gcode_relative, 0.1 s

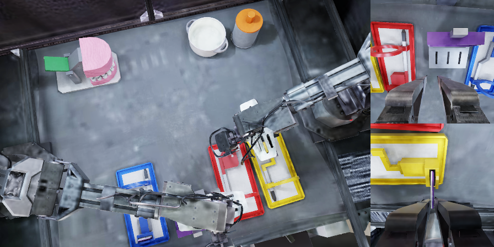R -38 -241 93, 2 -49 -87, 100 5 -1, 3. L -178 -23 140, 7 0 -100, -6 100 0, 15. Camera -159 20 887, 24 -5 -97, -23 -97 -1

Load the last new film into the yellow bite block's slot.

T1 G91 G1 X0.1 Y-0.2 Z-1.5 A0.0 B0.0 C0.0 S0.0
T2 G91 G1 X0.0 Y0.0 Z0.0 A0.0 B0.0 C0.0 S16.0
